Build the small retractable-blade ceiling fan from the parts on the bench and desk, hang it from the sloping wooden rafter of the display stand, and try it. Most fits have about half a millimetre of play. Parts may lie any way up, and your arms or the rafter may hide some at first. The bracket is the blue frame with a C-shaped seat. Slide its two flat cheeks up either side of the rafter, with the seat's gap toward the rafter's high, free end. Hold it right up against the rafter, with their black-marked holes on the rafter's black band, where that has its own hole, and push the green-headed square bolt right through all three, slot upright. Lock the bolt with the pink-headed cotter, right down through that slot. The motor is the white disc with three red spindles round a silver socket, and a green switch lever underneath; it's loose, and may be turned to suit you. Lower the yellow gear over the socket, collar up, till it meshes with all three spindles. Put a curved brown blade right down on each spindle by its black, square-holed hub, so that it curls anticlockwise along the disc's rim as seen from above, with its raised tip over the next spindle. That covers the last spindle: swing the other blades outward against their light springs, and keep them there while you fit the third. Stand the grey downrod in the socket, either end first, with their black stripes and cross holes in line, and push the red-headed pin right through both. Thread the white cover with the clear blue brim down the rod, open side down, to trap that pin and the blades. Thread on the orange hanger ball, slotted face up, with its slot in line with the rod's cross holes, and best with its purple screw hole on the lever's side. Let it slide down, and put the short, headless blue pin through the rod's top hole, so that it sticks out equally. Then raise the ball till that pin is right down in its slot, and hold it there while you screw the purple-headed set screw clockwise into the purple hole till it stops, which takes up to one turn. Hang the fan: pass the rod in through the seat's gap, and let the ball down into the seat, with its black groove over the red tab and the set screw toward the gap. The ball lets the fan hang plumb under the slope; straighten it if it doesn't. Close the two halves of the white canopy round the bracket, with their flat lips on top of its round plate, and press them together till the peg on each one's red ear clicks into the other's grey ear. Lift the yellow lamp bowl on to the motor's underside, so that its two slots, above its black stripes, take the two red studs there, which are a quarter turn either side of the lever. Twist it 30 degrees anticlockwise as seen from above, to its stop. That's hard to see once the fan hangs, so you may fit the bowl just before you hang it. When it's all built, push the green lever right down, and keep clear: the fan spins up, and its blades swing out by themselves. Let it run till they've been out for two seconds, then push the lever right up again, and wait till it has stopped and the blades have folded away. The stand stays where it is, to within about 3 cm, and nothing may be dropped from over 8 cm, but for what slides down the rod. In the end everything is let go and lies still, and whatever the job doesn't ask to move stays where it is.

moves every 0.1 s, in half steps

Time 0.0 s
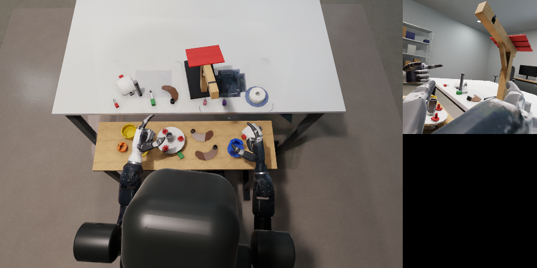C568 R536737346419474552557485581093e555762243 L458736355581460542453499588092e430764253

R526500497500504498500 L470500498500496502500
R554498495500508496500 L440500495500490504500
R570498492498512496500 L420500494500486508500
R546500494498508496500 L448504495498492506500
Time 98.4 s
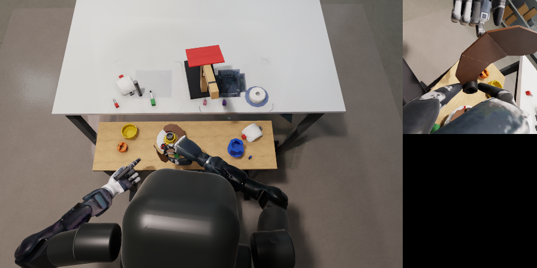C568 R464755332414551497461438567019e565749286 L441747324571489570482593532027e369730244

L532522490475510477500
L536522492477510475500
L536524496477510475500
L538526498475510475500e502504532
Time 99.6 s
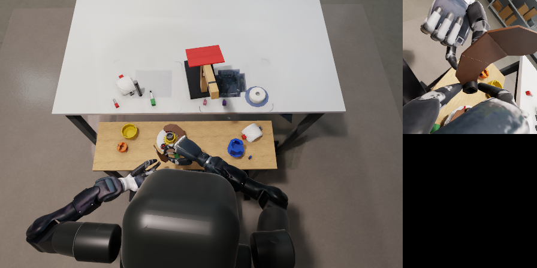C568 R464755332414551497461438567019e565749286 L457756325576489564515599499027e372734259

L513498511498500498500
L513500511496500496500
L512502507
L506502506
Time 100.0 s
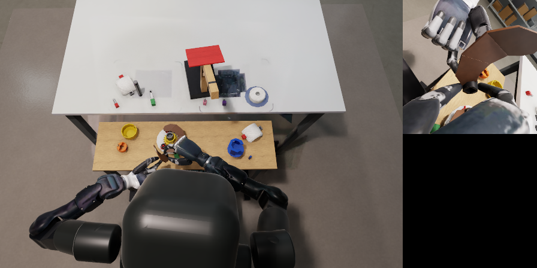C568 R464755332414551497461438567019e565749286 L459755327575488565517599498027e373735261

L504502502e497494510
Le496494508
hold
hold
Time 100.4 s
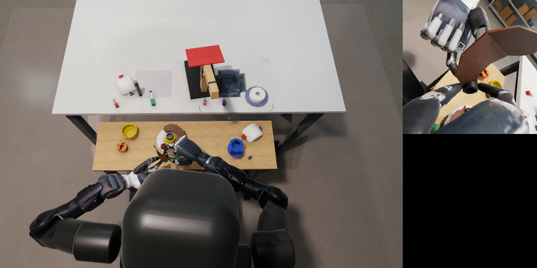C568 R464755332414551497461438567019e565749286 L459756327575488565517599498027e373735262

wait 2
L506498504
L511496509
L515496511
L515496511
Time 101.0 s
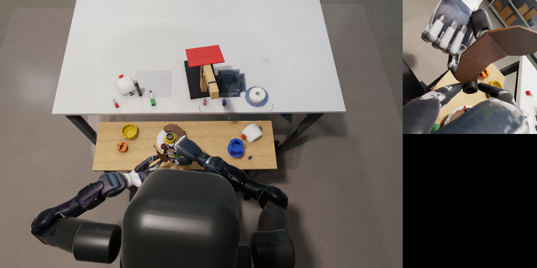C568 R464755332414551497461438567019e565749286 L461755329575489565517599498027e374735264

L515498511
L515500509
L515498509
L515498509
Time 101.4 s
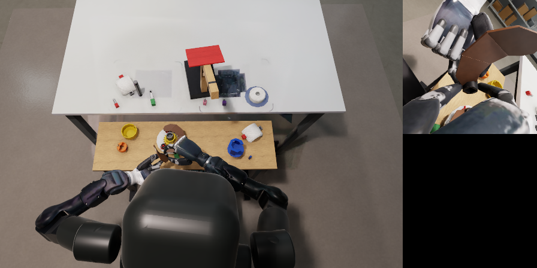C568 R464755332414551497461438567019e565749286 L463755331575488565517599498027e376737267

L510498505
L506500502
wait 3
L502504500
L502504500
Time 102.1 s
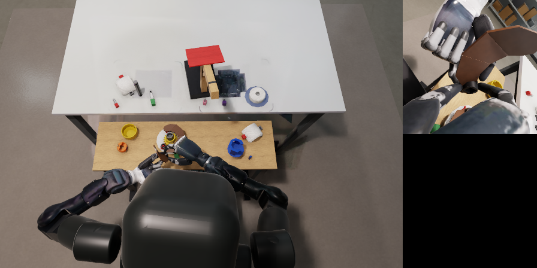C568 R464755332414551497461438567019e565749286 L464754331575488565517598498027e377737268

hold
hold
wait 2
L500502498500502500469
L500502498500502500469
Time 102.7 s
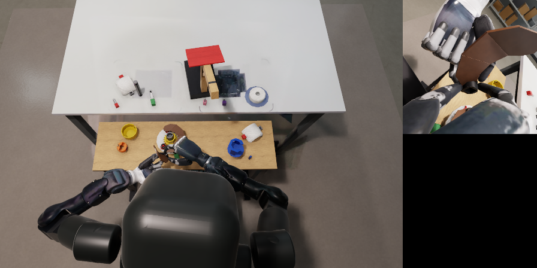C568 R465755331414551496460438567019e566749286 L464755331575489565517598497023e377737268

L500500498500502500482
L500500500500500500483
L500500500502500500483
hold
hold
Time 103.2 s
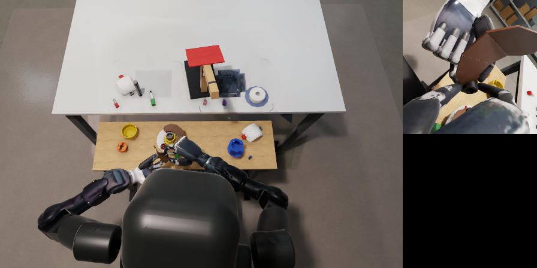C568 R465755331414551496460438567019e566749286 L464755331575488565517598498023e377737268

hold
hold
R500500500500500500517
R500500500500500500517
R500500500500500500511
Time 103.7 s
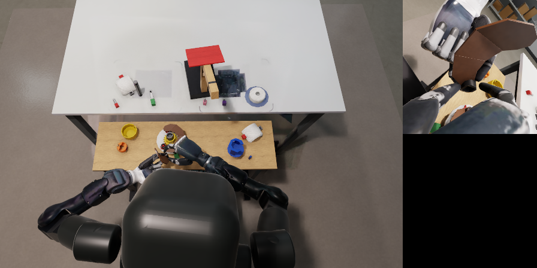C568 R465755332414551497460438567024e566749286 L464755331576488564517599498020e377737268

L500498500498500500486
L500498500498500500486
L500500500500500500486
L498502500
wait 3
R510496501
R520490501
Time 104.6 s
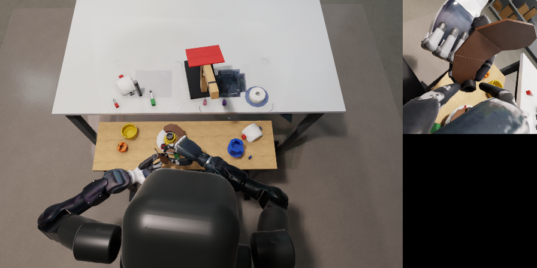C568 R465754331414551496460438568024e566749286 L464755331576488564517599498020e377737268

R526484501
R528482503
R528488501
R530488502
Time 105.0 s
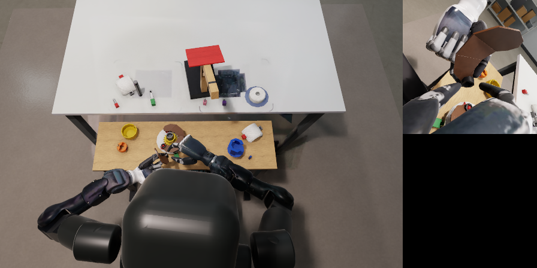C568 R470751331413550496461437567024e570748286 L464755331576488564517599498020e377737268

R520496503
R510502503
R502504500
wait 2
L491494515514496503490
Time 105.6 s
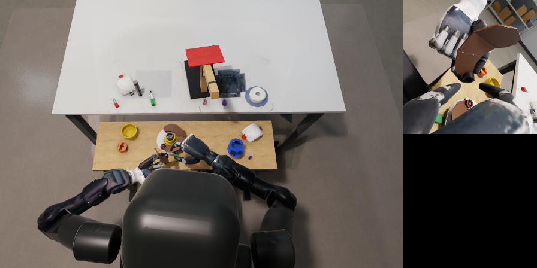C568 R472750332414550497461437567024e572747286 L464754332576487564516599500020e377737268

L482488529530494506490
L476482533534494506490
L472480534534494506490
L472472538536496506490
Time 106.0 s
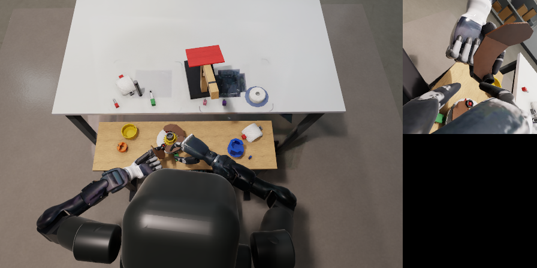C568 R472750332414550496461438567024e572747286 L460750339575475562512596525020e376737266

L472468540536496508490
L476460539536498508490
L478454541536500508490e487480523
L482448541539502510490e486476529
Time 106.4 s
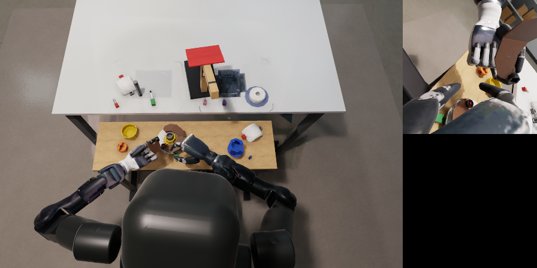C568 R472750332414550496461438568024e572747286 L455743346576464554506587548020e375735268

L482442543539502512490
L488438539539502510490
L490436537539504510490
L494436532539506510490
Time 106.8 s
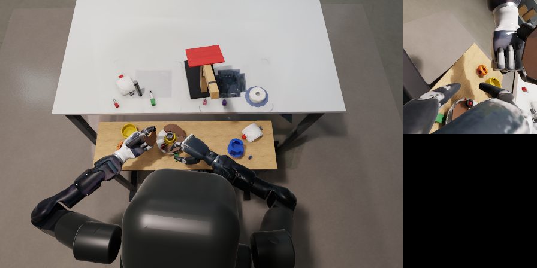C568 R472750332414550496461438568024e572747286 L453732352580458542502573568020e374732273

L498434530539506512490
L503436524539506512490
L507438520539508512490
L511442513537510514490e494470536
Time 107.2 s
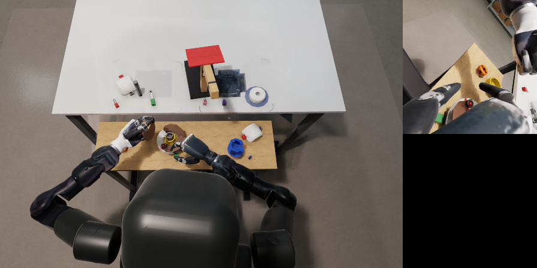C568 R472750332414550496461438568024e572747286 L454722356586457527501554584020e373728278

L513444511537510514490e494468536
L514448505537512516490
L516452503537512516490
L518462499535512516490
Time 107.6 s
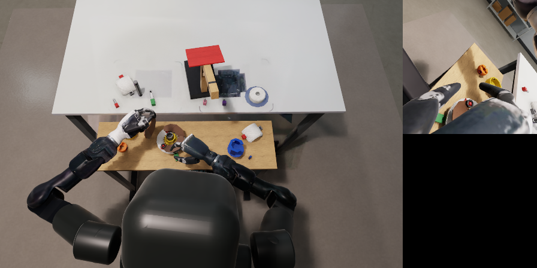C568 R472750332414550496461438568024e572747286 L457713356592463510503532595020e372724284

L520468495535512516490
L522478491533514516490
L521484489531514518490
L521492489531514518490
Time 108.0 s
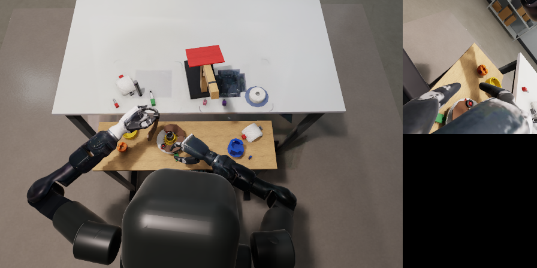C568 R472750332414550496461438568024e572747286 L461711354597475494509512599020e373721288

L521494489531514518490
L519504489529516520490
L517512489529516522490
L514520491527514523490
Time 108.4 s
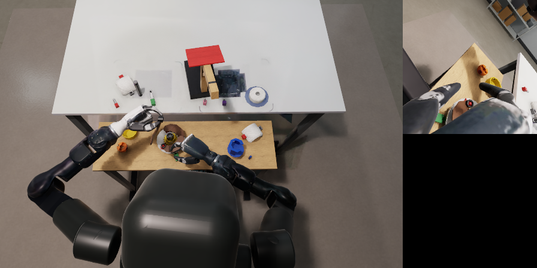C568 R472750332414550496461438568024e572747286 L464714352598493481519494598020e374719291

L512524491527514523490
L510532493525516525490
L506534496525516525490
L502540500525514527490
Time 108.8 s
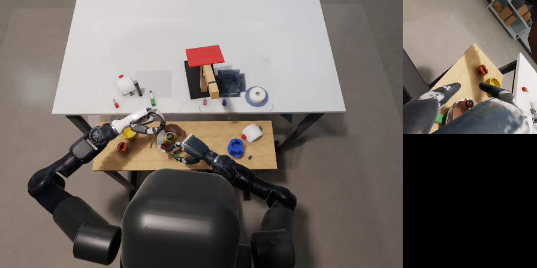C568 R472750332414550496461438568024e572747286 L465722351595515472531482593020e375717294

L498542502523514527490
L496546506521514527490
L492546508521514527490e515506515
L491546511522514529490e517508515
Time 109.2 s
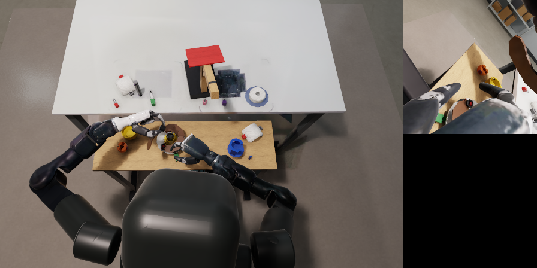C568 R472750332414550496461438568024e572747286 L463733351586540467544477587020e376716297

L491546515519512527490
L487546519520512529490
L485544521520512531490
L483540523518512531490
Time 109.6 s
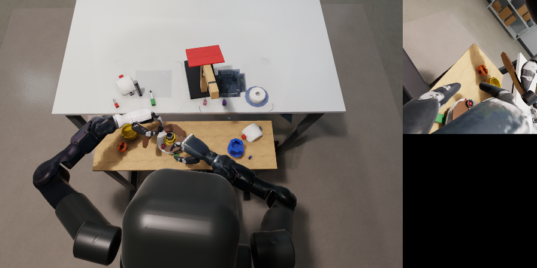C568 R472750332414550496461438568024e572747286 L459743355573561468555477580020e378715300

L483538523518512531490e517496523
L485534527518512533490e519496523
L489526525516510529490
L497510518511506517490
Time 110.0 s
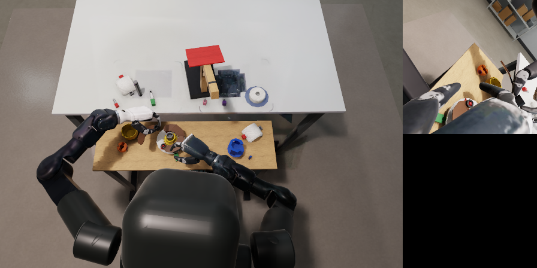C568 R472750332414550496461438568024e572747286 L455750360556578472564482575020e381714304

L499508514509506518490
L495514514509506520490
L497512516509504518490
L499508514507502516490
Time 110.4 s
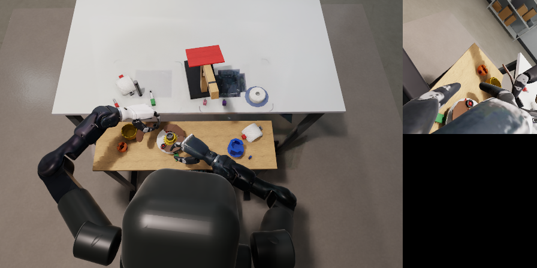C568 R472750332414550496461438568024e572747286 L454753362545586475567486573020e382712307

L501508510505504516490
L501506510507504516490
L503504512507504516490
L503506512507504516490
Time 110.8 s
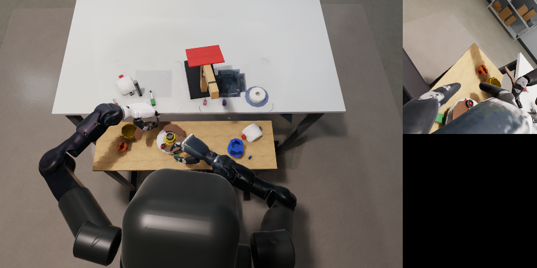C568 R472750332414550496461438568024e572747286 L452755365535591478569491572020e383711309

L505502510507504512490
L506498504504504506490
L506498500
L504500498
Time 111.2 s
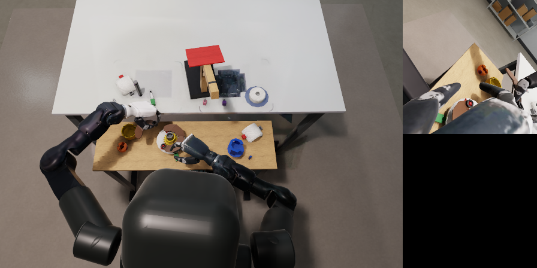C568 R472750332414550496461438568024e572747286 L452756366532593479570492571020e384710310

L504500498
L504500498
hold
hold
L500504504502500508490
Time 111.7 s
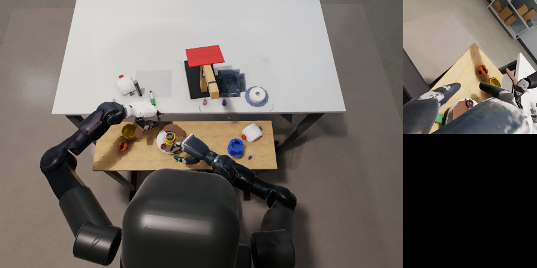C568 R472750332414550496461438568024e572747286 L452756366530593480570493571020e385710310

L501506510505500514490
L503504514505502516490
L505500514507502516490
L505498512505500512490
